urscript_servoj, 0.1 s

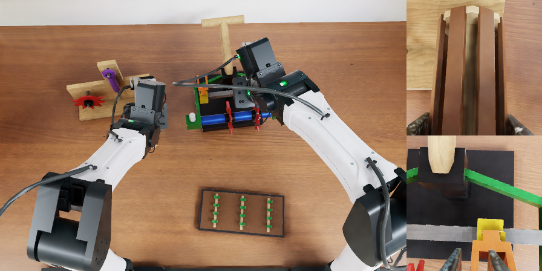R joints 27 106 89 -42 8 17, 430 -55 170, 54 11 -84, 15 -99 -4, 16. L joints -12 99 56 -10 -19 -13, 423 208 77, 62 19 -76, 15 -98 -12, 43. Camera 25 41 881, 37 2 -93, 0 -100 -2
servoj([0.4630, 1.8419, 1.5582, -0.7296, 0.1402, 0.2954]) # right
rq_move(212) # right
servoj([-0.2178, 1.7347, 0.9723, -0.1691, -0.3349, -0.2210]) # left
rq_move(136) # left

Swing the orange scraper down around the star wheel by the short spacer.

servoj([0.4516, 1.8023, 1.4771, -0.7006, 0.1662, 0.2969]) # right
rq_move(215) # right
servoj([-0.2186, 1.7395, 0.9705, -0.1575, -0.3343, -0.2185]) # left
rq_move(166) # left
